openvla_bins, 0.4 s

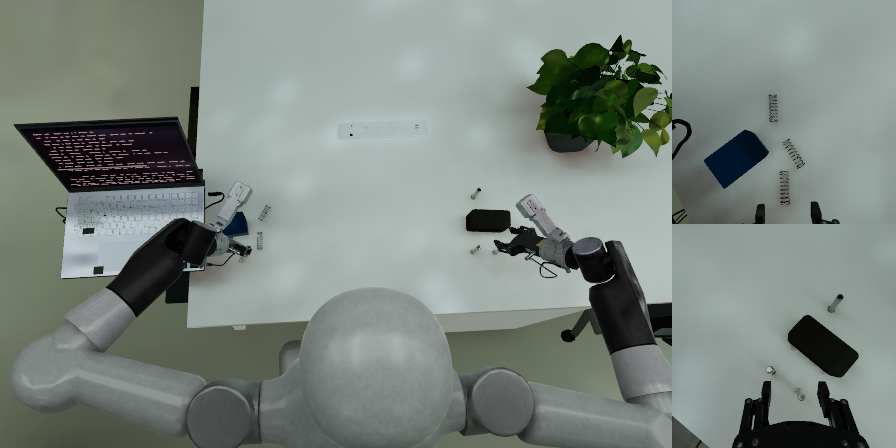R 450 36 1178, -35 -17 92, 79 -58 20, 50. L -264 55 1202, 13 5 99, 89 43 -14, 50. Camera 1277, 1 -32 -95

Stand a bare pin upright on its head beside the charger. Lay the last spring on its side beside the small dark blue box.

128 128 128 128 128 128 185 128 128 128 128 128 128 183
